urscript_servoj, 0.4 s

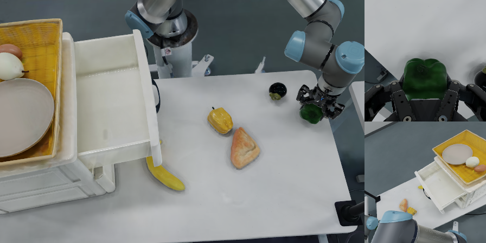R joints 176 -124 -88 -58 89 96, 186 660 48, 0 -1 -100, -17 -99 1, 68. Camera 823 537 984, -39 -25 -89, -46 89 -4
servoj([3.0653, -2.1640, -1.5315, -1.0173, 1.5513, 1.6743])
rq_move(59)

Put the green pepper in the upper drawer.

servoj([3.0642, -2.1240, -1.4996, -1.0835, 1.5521, 1.6729])
rq_move(173)
